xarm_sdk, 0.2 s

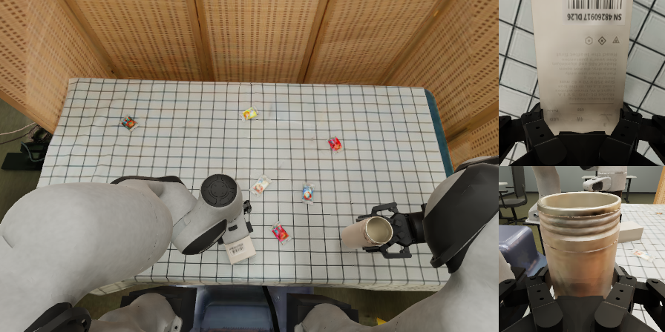R 252 -315 149, -14 94 -31, 99 14 0, 63. L 293 47 34, 1 1 -100, -42 91 0, 70. Camera 149 -17 863, 36 1 -93, 5 -100 1
right.set_servo_cartesian([252.0, -315.0, 149.0, 179.4, -72.2, 98.8])
right.set_gripper_position(629)
left.set_servo_cartesian([293.3, 47.2, 34.2, 179.9, 0.8, -155.5])
left.set_gripper_position(696)

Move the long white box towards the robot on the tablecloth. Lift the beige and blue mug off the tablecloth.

right.set_servo_cartesian([251.9, -316.5, 147.5, 179.9, -72.3, 98.7])
right.set_gripper_position(229)
left.set_servo_cartesian([292.4, 48.0, 32.5, 179.8, 0.4, -155.5])
left.set_gripper_position(846)
